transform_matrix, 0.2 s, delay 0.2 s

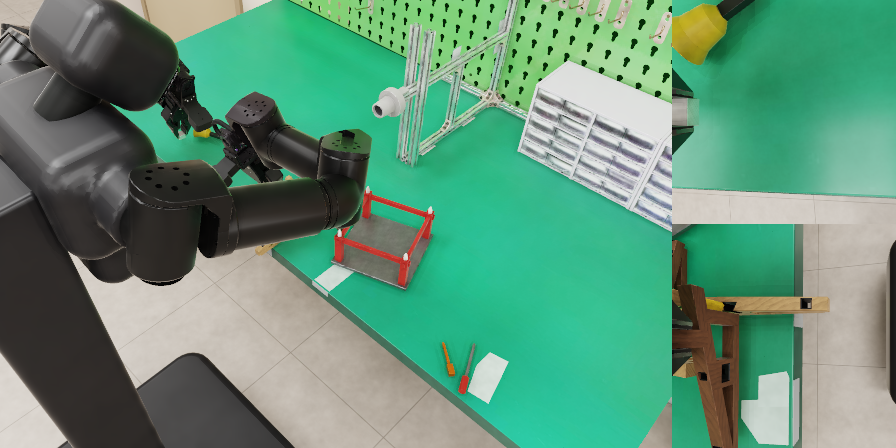R 399 73 121, 26 -1 -97, -1 100 -1, 14. L 409 492 56, 2 26 -97, -100 8 0, 20. Camera -202 -740 1057, 49 49 -72, 72 -70 1
right matrix: -0.967 -0.014 0.256 0.399 -0.016 1.000 -0.006 0.073 -0.255 -0.010 -0.967 0.121; gripper: 0.014
left matrix: -0.074 -0.997 0.021 0.409 -0.963 0.076 0.258 0.492 -0.259 -0.001 -0.966 0.056; gripper: 0.020

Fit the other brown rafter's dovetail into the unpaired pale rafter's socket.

right matrix: -0.968 -0.014 0.249 0.398 -0.015 1.000 -0.004 0.071 -0.249 -0.008 -0.969 0.114; gripper: 0.000
left matrix: -0.073 -0.997 0.021 0.409 -0.963 0.076 0.259 0.492 -0.260 -0.002 -0.966 0.056; gripper: 0.000
